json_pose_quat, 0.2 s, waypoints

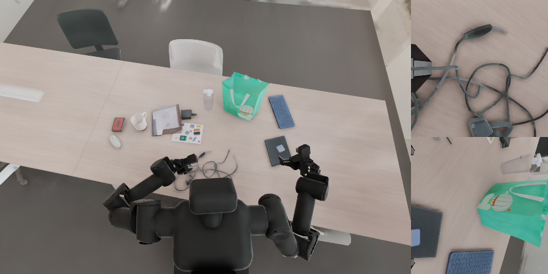R 361 -432 219, 75 31 -59, 38 -92 0, 107. L 334 116 62, 19 -40 -90, -96 -29 -7, 4. Camera -45 13 1342, 42 0 -91, -3 -100 -1
{"right": {"position": [0.361, -0.432, 0.219], "rotation": [0.088, -0.874, -0.174, -0.445], "gripper": 0.107}, "left": {"position": [0.334, 0.116, 0.062], "rotation": [0.108, 0.776, -0.587, 0.201], "gripper": 0.004}}

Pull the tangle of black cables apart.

{"left": {"position": [0.333, 0.116, 0.061], "rotation": [0.110, 0.776, -0.587, 0.200], "gripper": 0.000}}
